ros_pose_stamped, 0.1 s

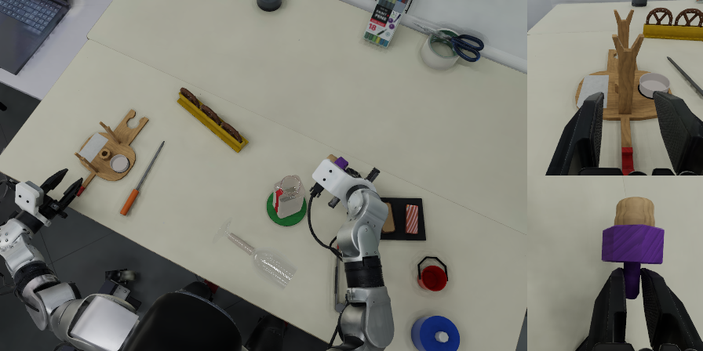R 445 -85 88, 59 31 -75, 81 -21 55, 12. L 183 438 70, 98 -9 -18, -9 -100 0, 35. Camera 106 -58 940, 29 14 -95, 45 -89 0
right_pose: {position: {x: 0.4445, y: -0.0853, z: 0.0882}, orientation: {x: 0.697, y: 0.623, z: 0.346, w: 0.085}}
right_gripper: {position: 0.0119}
left_pose: {position: {x: 0.1833, y: 0.4384, z: 0.0696}, orientation: {x: 0.766, y: -0.036, z: 0.641, w: 0.029}}
left_gripper: {position: 0.0349}

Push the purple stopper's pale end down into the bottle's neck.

right_pose: {position: {x: 0.4417, y: -0.0697, z: 0.1295}, orientation: {x: 0.629, y: 0.686, z: 0.341, w: 0.131}}
right_gripper: {position: 0.0000}
left_pose: {position: {x: 0.1834, y: 0.4384, z: 0.0696}, orientation: {x: 0.766, y: -0.036, z: 0.642, w: 0.029}}
left_gripper: {position: 0.0338}
